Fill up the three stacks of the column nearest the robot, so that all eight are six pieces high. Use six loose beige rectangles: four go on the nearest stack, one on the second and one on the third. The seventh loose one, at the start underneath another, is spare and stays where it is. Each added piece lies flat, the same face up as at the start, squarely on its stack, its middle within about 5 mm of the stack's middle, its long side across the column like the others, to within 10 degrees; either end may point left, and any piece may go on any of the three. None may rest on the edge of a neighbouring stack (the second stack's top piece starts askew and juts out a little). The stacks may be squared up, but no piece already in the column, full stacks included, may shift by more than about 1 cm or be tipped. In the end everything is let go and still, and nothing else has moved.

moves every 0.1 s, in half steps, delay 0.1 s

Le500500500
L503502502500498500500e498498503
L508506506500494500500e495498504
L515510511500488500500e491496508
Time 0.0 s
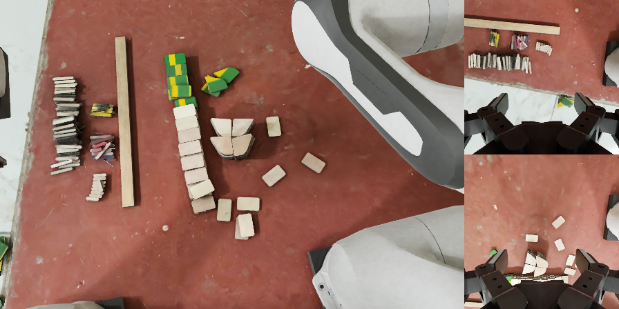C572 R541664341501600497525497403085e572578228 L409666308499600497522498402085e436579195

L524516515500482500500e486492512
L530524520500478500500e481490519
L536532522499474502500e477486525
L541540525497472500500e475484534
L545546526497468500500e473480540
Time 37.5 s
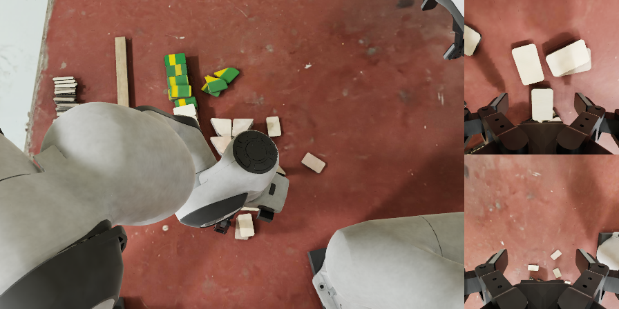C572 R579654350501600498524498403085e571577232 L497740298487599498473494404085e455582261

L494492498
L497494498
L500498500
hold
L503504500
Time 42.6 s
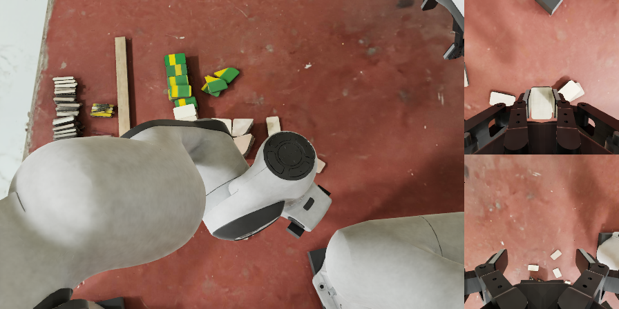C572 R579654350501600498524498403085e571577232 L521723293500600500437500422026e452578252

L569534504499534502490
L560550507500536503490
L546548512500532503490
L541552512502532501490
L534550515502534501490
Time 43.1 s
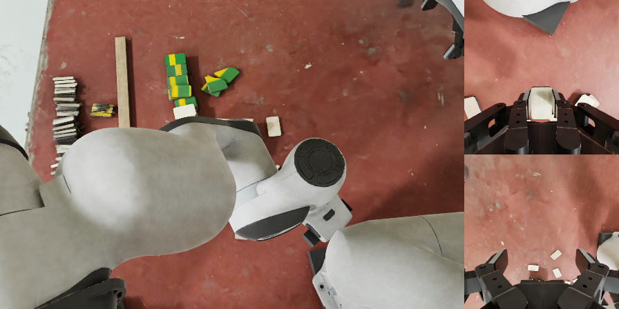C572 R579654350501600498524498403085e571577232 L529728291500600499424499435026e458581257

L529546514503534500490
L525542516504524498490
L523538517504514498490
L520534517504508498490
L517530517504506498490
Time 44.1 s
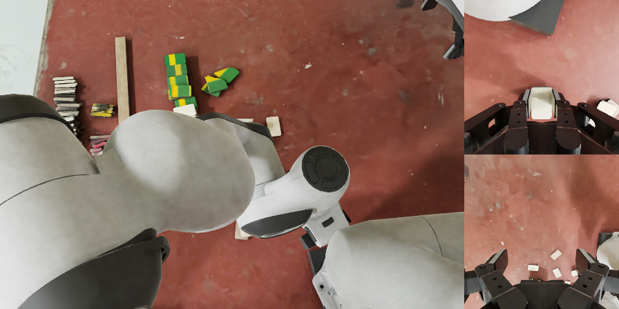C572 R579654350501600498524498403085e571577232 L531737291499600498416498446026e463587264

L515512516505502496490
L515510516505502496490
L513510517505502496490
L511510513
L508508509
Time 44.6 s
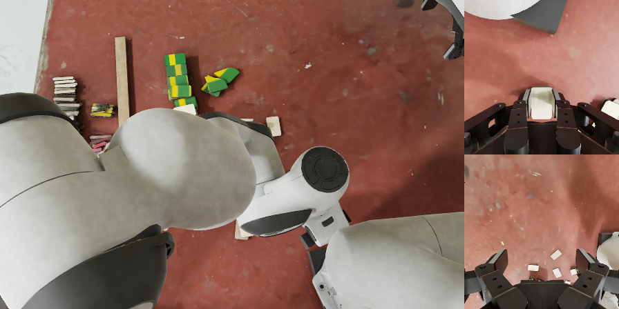C572 R579654350501600498524498403085e571577232 L532739293500600500415500447026e464588264

L508506503
L504502501
hold
L498496499
L498496499
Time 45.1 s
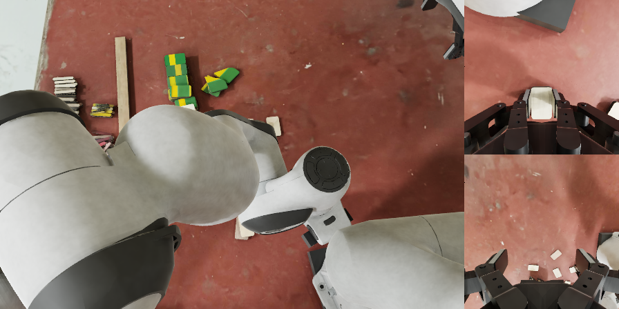C572 R579654350501600498524498403085e571577232 L534740293500600500415500447026e465589266

L496496499
L496496499
L496496499
L496496499
L496496499
L497496498
L497496498502500501540
L497496498502500501540
L497496498502500501540
L497496500500500500540
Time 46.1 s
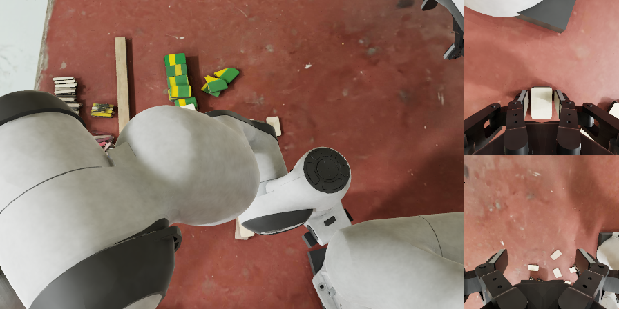C572 R579654350501600498524498403085e571577232 L534740293500600500416500447048e465589265

L497496500500500500537
L497496500500500500524
L497496500500500500512
L497496500
L497496500
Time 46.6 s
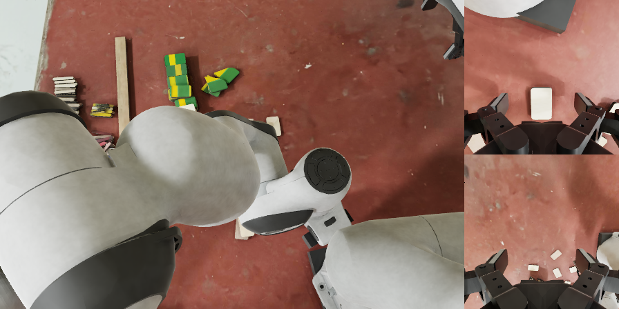C572 R579654350501600498524498403085e571577232 L534740293500600501415501447085e465589265

L497496500
L497498500
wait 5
L500492500
L500484500
L501478498491514496500
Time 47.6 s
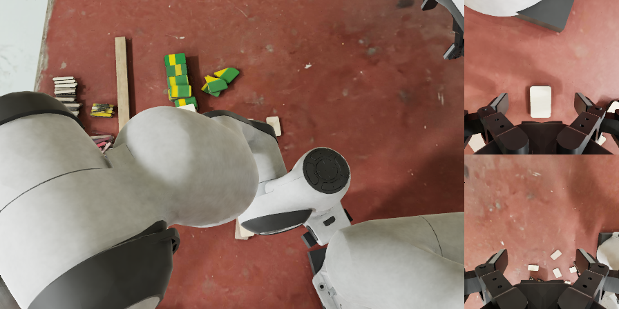C572 R579654350501600498524498403085e571577232 L533739294500600501416501446085e464588266

L500474497483528493500
L501478496474540491500
L500484497469546488500
L502490497467546488500
L511496495464548488500
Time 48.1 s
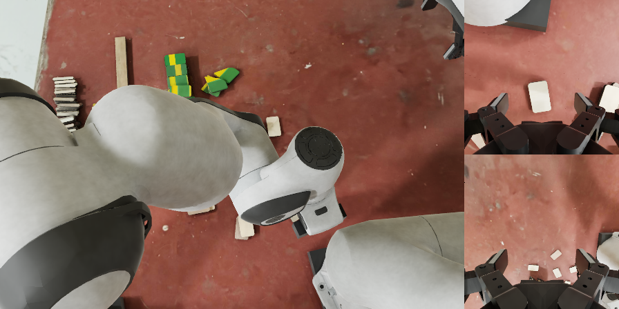C572 R579654350501600498524498403085e571577232 L531735294503599489406499466085e458588270

L519502494463546490500
L530510492460546490500
L537514490458546489500
L540518490455546490500
L543518489454546491500
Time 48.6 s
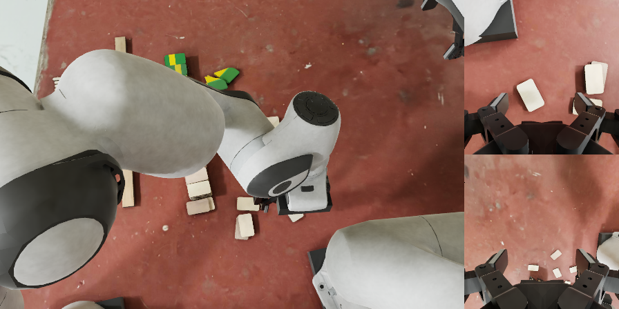C572 R579654350501600498524498403085e571577232 L528733295497596472400496496085e453591277

L542516491453544493500
L542516494454544496500
L539516494455544497500
L538516496456546500500
L537520497459546502500
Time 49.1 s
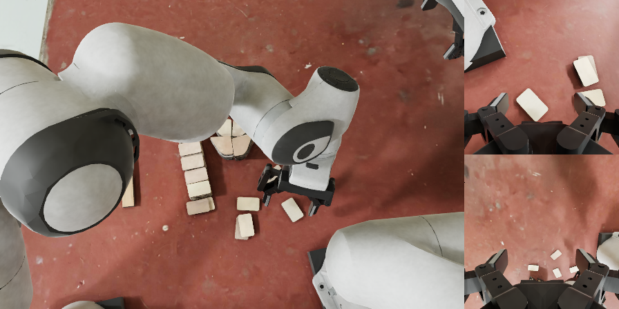C572 R579654350501600498524498403085e571577232 L529732294484587453403496525085e455600286

L536522499462548504500
L534524500462548507500
L532526501464550508500
L529530504465550511500
L528534506466548512500
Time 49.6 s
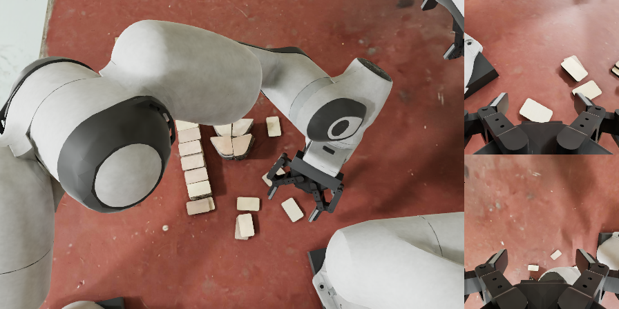C572 R579654350501600498524498403085e571577232 L529731293462574445415496553085e463614292

L525536506467548515500
L525538506468548516500
L522540507469548519500
L524540505470546520500
L522540504472546521500
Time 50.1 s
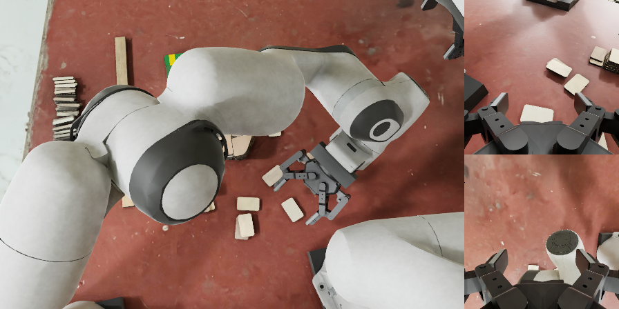C572 R579654350501600498524498403085e571577232 L529731294437559450436496577085e477630290

L520544503479532515500
L520548500484518508500
L514548501489506502500
L508542503490502500500
L504536505491502498500
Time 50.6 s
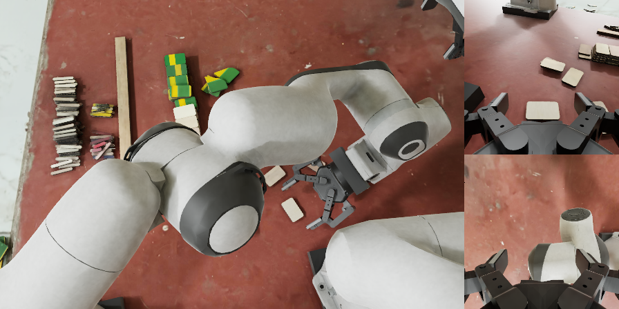C572 R579654350501600498524498403085e571577232 L531735294426551456446496584085e487643285

L503532502491502498500
L504530498491504498500
L505528496491504498500
L505526494491504498500
L505526494491504498500
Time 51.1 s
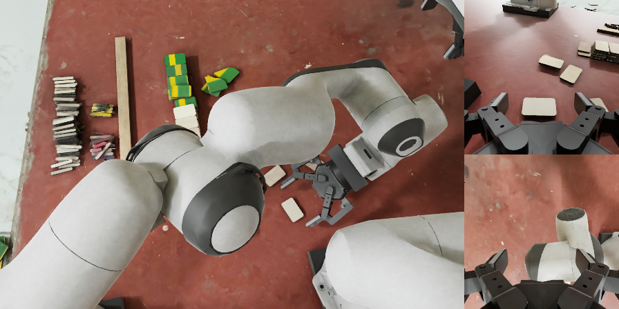C572 R579654350501600498524498403085e571577232 L531736295427551455446496584085e487646285

L505526494491504498500
L505526494491504498500
L506524495494504498500
L505518496
L504508501
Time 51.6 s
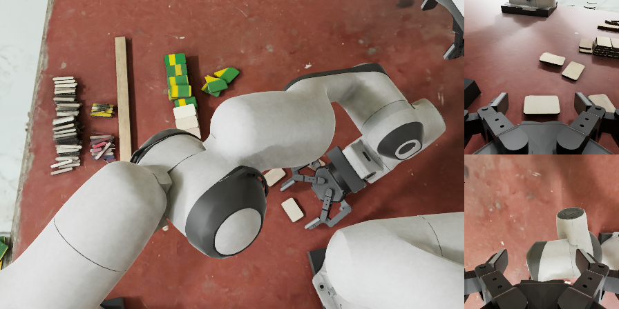C572 R579654350501600498524498403085e571577232 L531739294426550455448500585085e488648285

L504498505
L502494507
L499494504
L499496502
L497496498
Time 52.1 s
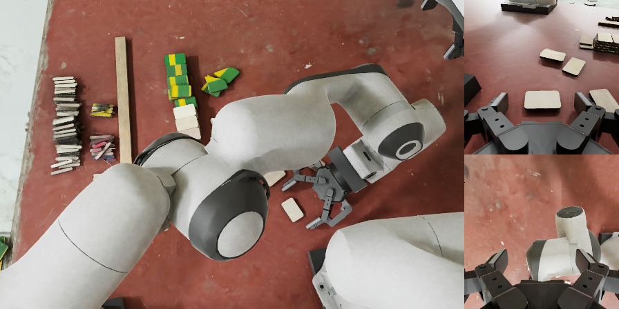C572 R579654350501600498524498403085e571577232 L532739295427550454447500585085e488650284

L497496498
L497498498
L497498498
L497498498
L497498498
L496494499
L497492500
L497492500
L498492503
L498492503
L498492503
L496492502
L497494500
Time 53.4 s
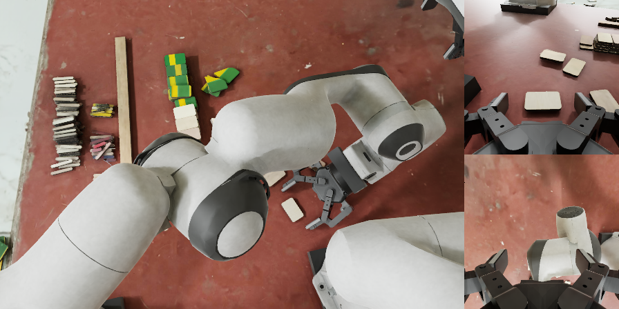C572 R579654350501600498524498403085e571577232 L532739295426550455448500585085e488649284

L497494500
hold
hold
L504504498
L504506498
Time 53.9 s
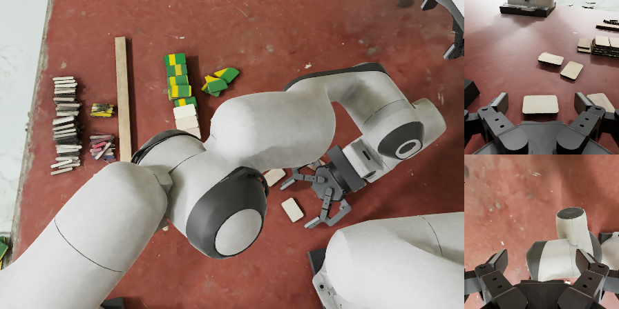C572 R579654350501600498524498403085e571577232 L531738295426550455448500585085e488648285

L504506498
L504504498
L504504498
hold
hold
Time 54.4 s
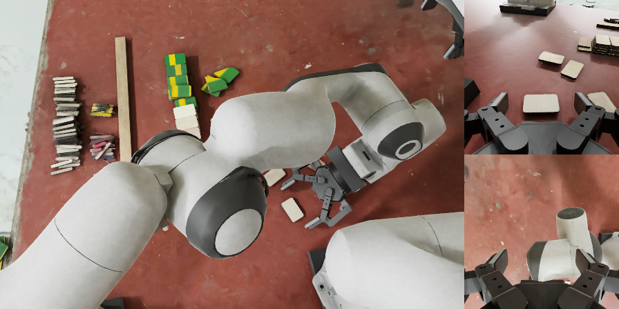C572 R579654350501600498524498403085e571577232 L531738295426550455448500585085e488648285

L503502500500498500460
L503504500500498500460
L503504500500498500460
L503504500500498500460
L503504500500498500460
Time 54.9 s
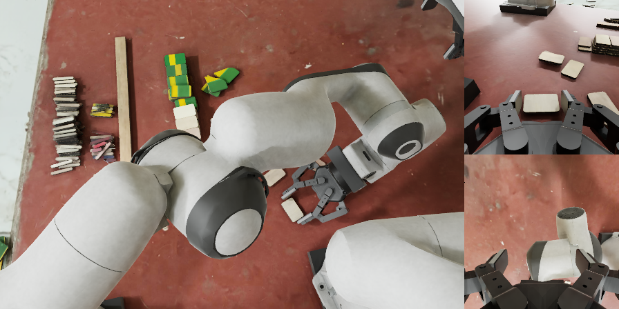C572 R579654350501600498524498403085e571577232 L531738295426550455448500585044e488648285

L501504498500498500460
L501504498500498500460
L501504498500498500460
L501504498
L501504498
L501494498
L501486498
L501470498
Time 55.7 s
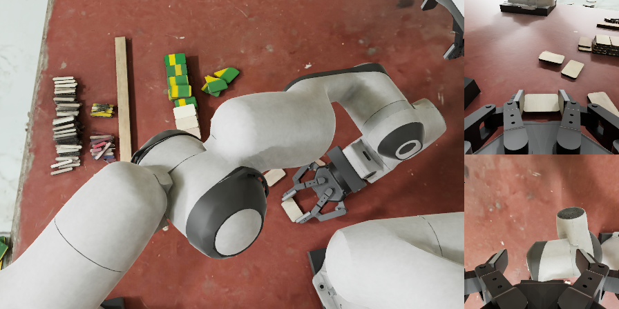C572 R579654350501600498524498403085e571577232 L532738295426550455448500585044e488648285

L501456498
L501444498
L497434500
L494434498
L491440496
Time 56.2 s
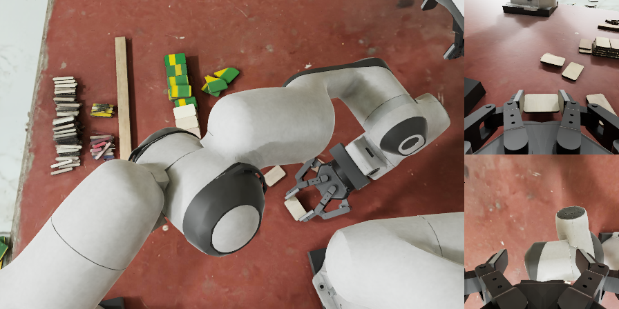C572 R579654350501600498524498403085e571577232 L533734296428552454447500585044e487646285

L489452492
L487464491
L485470489496502505490
L485472489496502505490
L485474489
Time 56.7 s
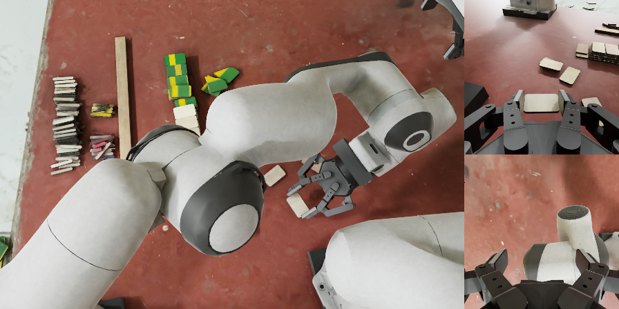C572 R579654350501600498524498403085e571577232 L533731296428552455447500585044e487644285

L487474491
L489476492
L491480496
L494488498
L497496500
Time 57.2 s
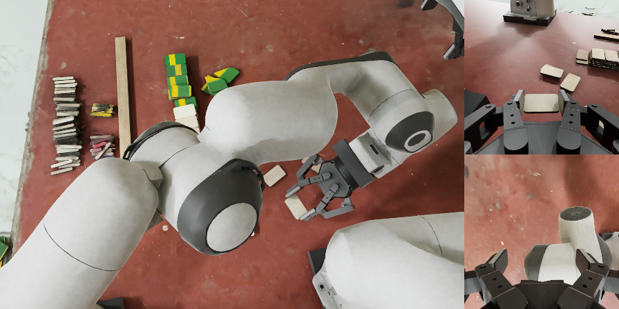C572 R579654350501600498524498403085e571577232 L532728294426550455448500585044e486642285

hold
L502506501
L503508500
L504506501
L506506499
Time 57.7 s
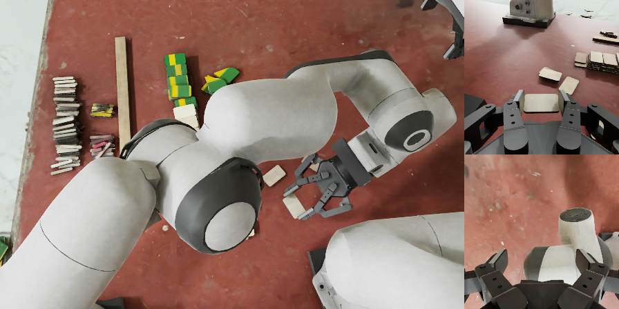C572 R579654350501600498524498403085e571577232 L531727295426550455448500585044e486640285

L506506499
L506506499
L506506499
L506504499
L504504501
L502504501
L502504501
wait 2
L502502501517488510490
L502502501535476520490
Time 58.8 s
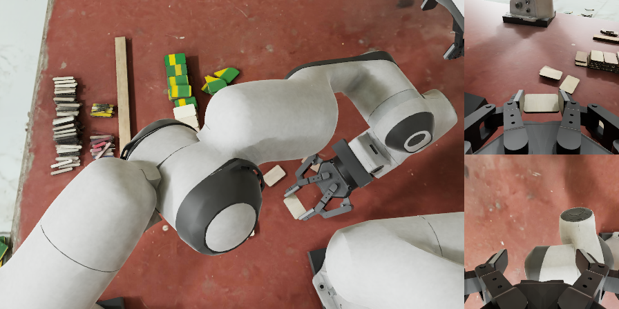C572 R579654350501600498524498403085e571577232 L531728295426550455447498585044e486641285

L503500500558460535490
L503498500576448546490
L502494501591440555490
L502490504599436561490
L498484506604434564490
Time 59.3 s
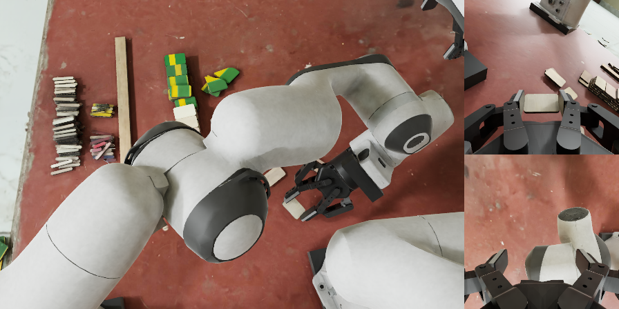C572 R579654350501600498524498403085e571577232 L532730294427550453432447550044e488641283

L500482507609432565490
L497482508609432565490
L497482508609430565490
L495482506607430567490
L494484505607430567490
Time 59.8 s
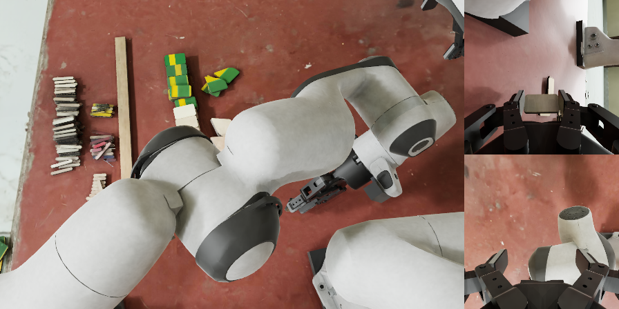C572 R579654350501600498524498403085e571577232 L532729294426550454460413471044e492639278

L494486505607430567490
L495486504607430567490
L495486504606432565490
L495486504604432564490
L494486505595440557490
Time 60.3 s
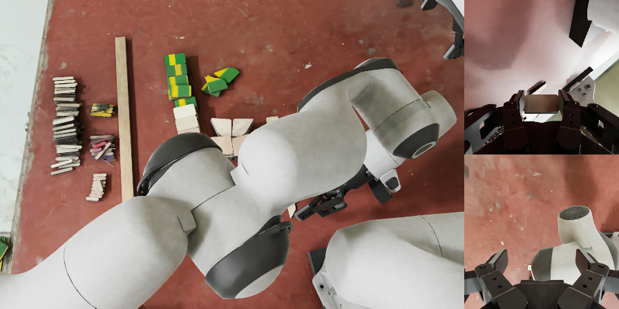C572 R579654350501600498524498403085e571577232 L532729294426549454520451415044e494639274

L494486505584446552490
L492486504563458539490
L493486502549468528490
L493496502531480515490
L493506502519488504490
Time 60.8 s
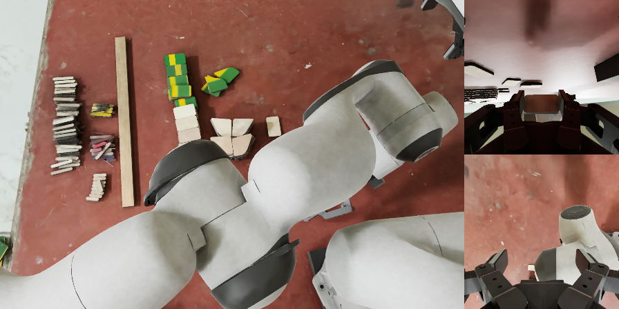C572 R579654350501600498524498403085e571577232 L532729295426550455550497413044e496638271

L493516500512494497490
L490520497508496493490
L486512495505498494490
L483506493
L483500493
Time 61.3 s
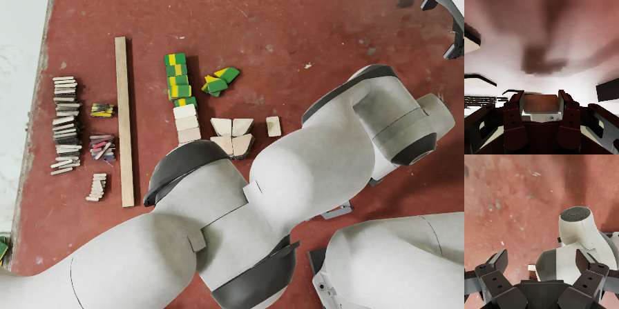C572 R579654350501600498524498403085e571577232 L533735296428555457551500414044e496638271

L485500494
L488502493
L488502493
L489502495
L489502495
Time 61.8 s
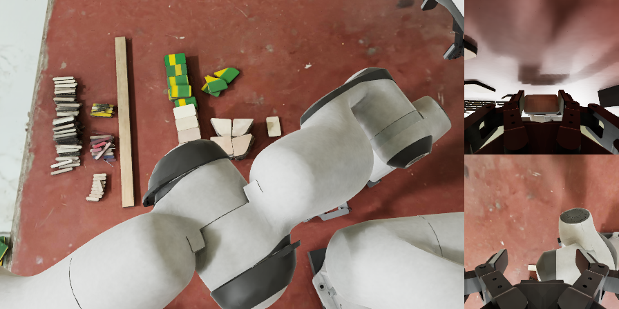C572 R579654350501600498524498403085e571577232 L533737295429555457551500414044e496637271

L489500495
L489500495
L489498495
L491498496
L491498496
L491496496
L491496496
L492496497
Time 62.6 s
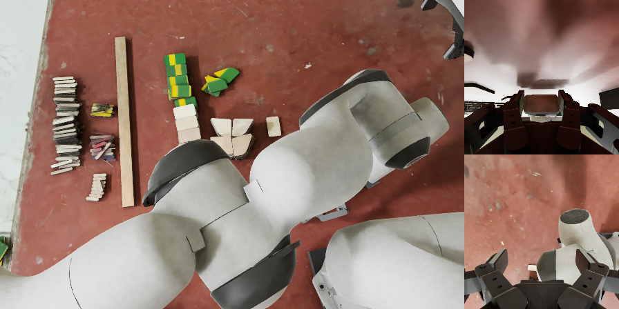C572 R579654350501600498524498403085e571577232 L532738295428555457551500414044e496637271

L496494499
L496492499
L497492500
L500494500
hold
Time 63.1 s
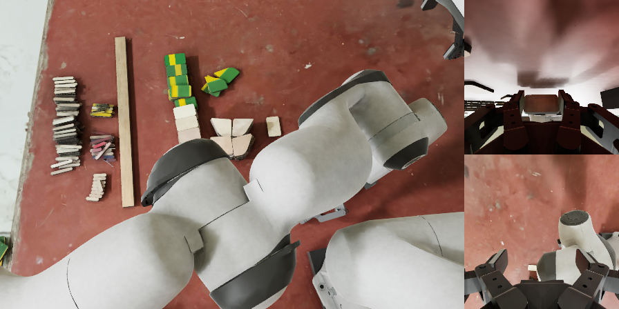C572 R579654350501600498524498403085e571577232 L531737295428555457552500414044e496636271

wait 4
L502504501
L502506501
L502506501
L503506500
L503506500500500500540
L503506500500500500540
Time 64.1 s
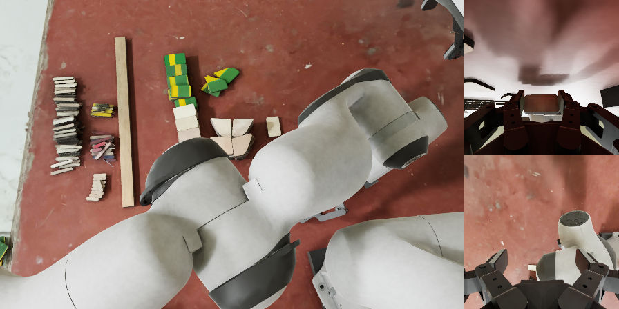C572 R579654350501600498524498403085e571577232 L531737295429555457552500415044e496635271

L501506498500500500540
L501506498500500500534
L501506498500500500521
L501504498500500500508
L500504500
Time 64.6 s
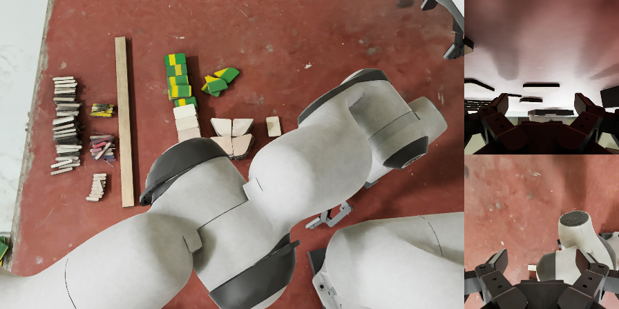C572 R579654350501600498524498403085e571577232 L531737295429555457552500415085e496635271

hold
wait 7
L502490501
L502482501
L502478501509500487500
L500472500517500473500
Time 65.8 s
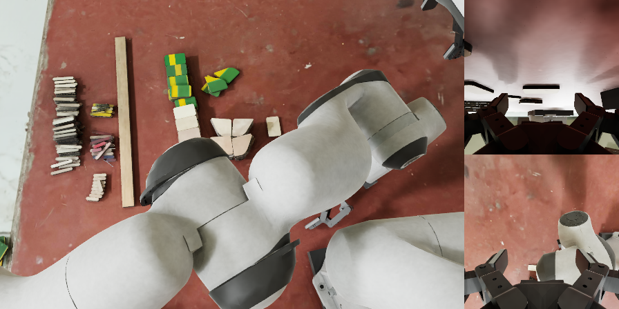C572 R579654350501600498524498403085e571577232 L532738295429556457552500415085e495634271

L495468496523500462500
L481458489525500459500
L471456481526500457500
L464462478526500457500
L459470475526502457500
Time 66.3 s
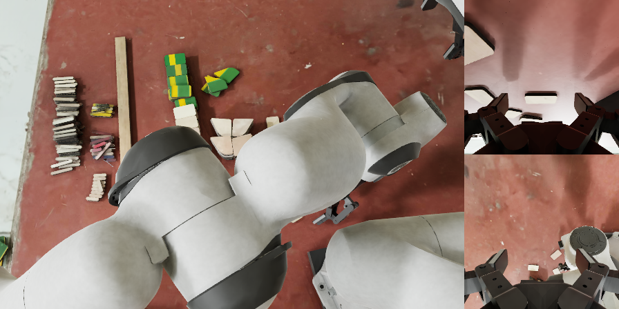C572 R579654350501600498524498403085e571577232 L536738297448580468553500415085e489614267

L459476475526502457500
L461480476528502456500
L464480478528502456500
L465482480528502456500
L465484480526502457500
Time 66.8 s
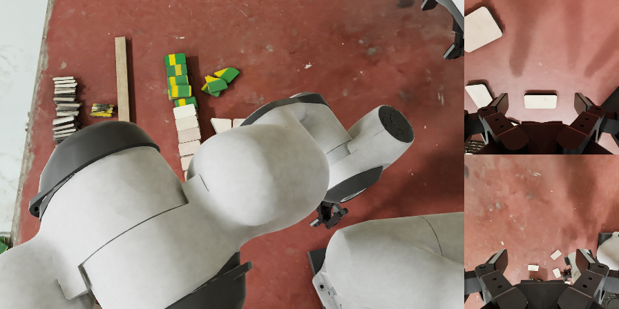C572 R579654350501600498524498403085e571577232 L535738297475595484554500416085e478596261

L467486481526504457500
L470488480526504457500
L471492481518504469500
L473496483510504483500
L478492486505504494500
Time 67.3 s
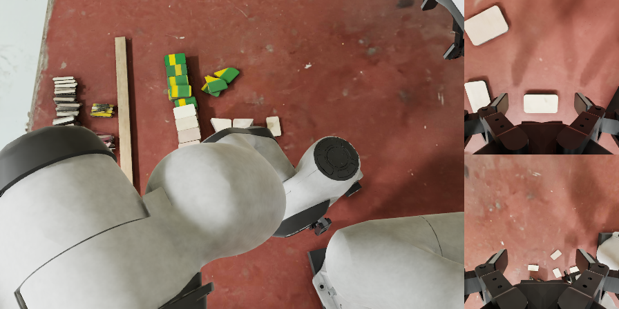C572 R579654350501600498524498403085e571577232 L533740296498600499554500416085e472589257

L487492491
L490494493
L490496493
L489498492
L489498492
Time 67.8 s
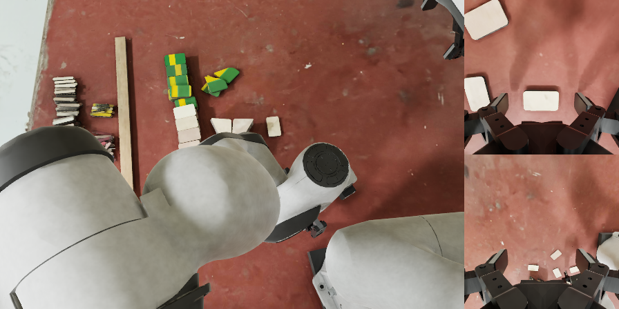C572 R579654350501600498524498403085e571577232 L533740295499600500554500416085e472589257

L490498493
L490498493
L490498493
L492496494
L494496495
L497494498
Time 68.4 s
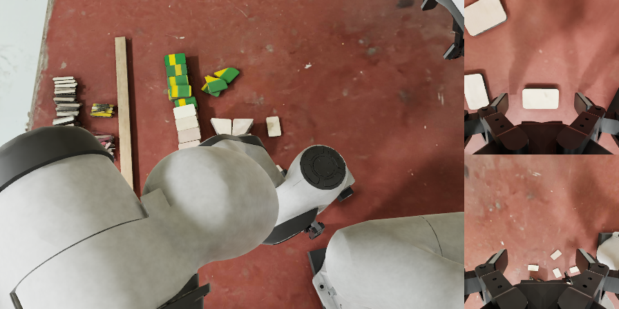C572 R579654350501600498524498403085e571577232 L532741294499600500554500416085e472589257

L497492500
L497492500
L497492500
L497494500
hold
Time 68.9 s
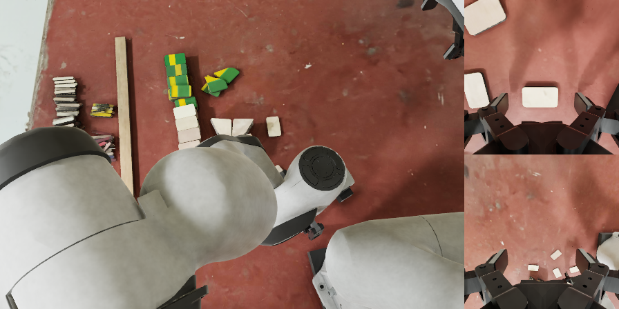C572 R579654350501600498524498403085e571577232 L532740294500600500553500415085e471588256

hold
hold
hold
hold
hold
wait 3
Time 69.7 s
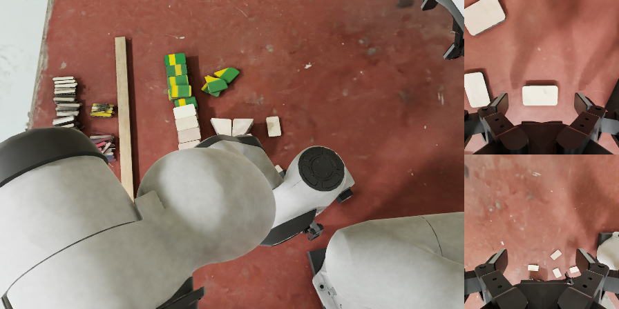C572 R579654350501600498524498403085e571577232 L531740294499600500552501415085e471588256

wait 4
L502504501
L503506502
L503506502
L503506502
L504506501
L504506501
L504506501
L503506502
L503506502
L503506502
L503506502
L503504502
L502504501
hold
hold
hold
